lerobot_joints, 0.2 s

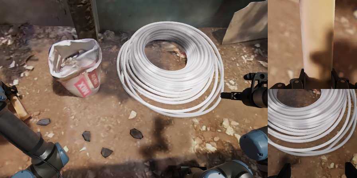R joints -72 -55 -111 -79 83 16, 376 -499 575, 46 -1 -89, -1 -100 1, 88. L joints -43 -130 -98 -43 89 186, 534 812 101, -2 -1 -100, -65 76 0, 42. Camera 56 8 1223, 46 -7 -89, 0 -100 7
{"right_j1.pos": -72.4, "right_j2.pos": -54.9, "right_j3.pos": -110.7, "right_j4.pos": -79.0, "right_j5.pos": 82.7, "right_j6.pos": 16.0, "right_grip.pos": 100, "left_j1.pos": -42.8, "left_j2.pos": -129.5, "left_j3.pos": -97.5, "left_j4.pos": -42.8, "left_j5.pos": 89.0, "left_j6.pos": 186.3, "left_grip.pos": 48}

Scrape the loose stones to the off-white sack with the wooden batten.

{"right_j1.pos": -72.4, "right_j2.pos": -54.9, "right_j3.pos": -110.7, "right_j4.pos": -79.0, "right_j5.pos": 82.7, "right_j6.pos": 16.0, "right_grip.pos": 100, "left_j1.pos": -38.8, "left_j2.pos": -122.1, "left_j3.pos": -112.0, "left_j4.pos": -35.9, "left_j5.pos": 89.0, "left_j6.pos": 195.3, "left_grip.pos": 2}
